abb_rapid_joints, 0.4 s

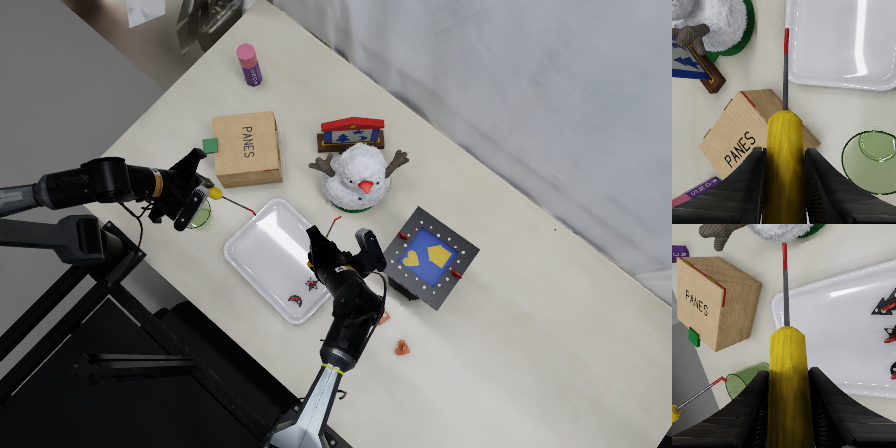R joints 19 87 -69 35 59 23, 298 -88 245, 18 57 -80, -25 -76 -60, 22. L joints -36 65 -58 6 60 55, 236 163 262, 46 -18 -87, -88 1 -47, 22. Camera 170 -243 1273, 18 16 -97, 67 -74 0
T_ROB_R: MoveAbsJ [18.9,86.7,-69.4,35.1,59.2,23.2], vmax, fine, tool0;
T_ROB_R: g_MoveTo 21.6;
T_ROB_L: MoveAbsJ [-36.3,64.8,-58.2,6.5,60.2,55.4], vmax, fine, tool0;
T_ROB_L: g_MoveTo 21.8;

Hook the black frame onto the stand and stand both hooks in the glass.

T_ROB_R: MoveAbsJ [26.7,94.4,-75.1,41.6,58.5,36.9], vmax, fine, tool0;
T_ROB_R: g_MoveTo 0.0;
T_ROB_L: MoveAbsJ [-27.9,56.2,-50.8,4.8,62.4,77.1], vmax, fine, tool0;
T_ROB_L: g_MoveTo 0.0;
